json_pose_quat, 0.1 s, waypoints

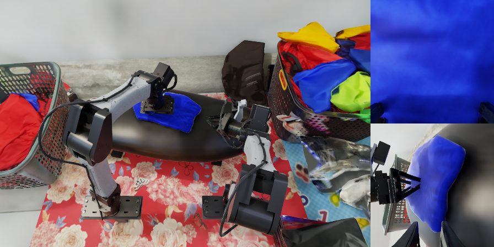R 274 -141 344, 55 77 -33, 10 -45 -89, 21. L 348 56 302, 28 -1 -96, -4 -100 0, 77. Camera -190 -48 1046, 54 0 -84, 0 -100 0
{"right": {"position": [0.274, -0.141, 0.344], "rotation": [0.512, -0.807, 0.110, -0.273], "gripper": 0.021}, "left": {"position": [0.348, 0.056, 0.302], "rotation": [0.002, 0.990, -0.019, 0.140], "gripper": 0.077}}

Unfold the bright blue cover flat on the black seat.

{"right": {"rotation": [0.512, -0.808, 0.112, -0.270], "gripper": 0.022}, "left": {"position": [0.340, 0.056, 0.302], "rotation": [-0.003, 0.990, 0.016, 0.139], "gripper": 0.078}}
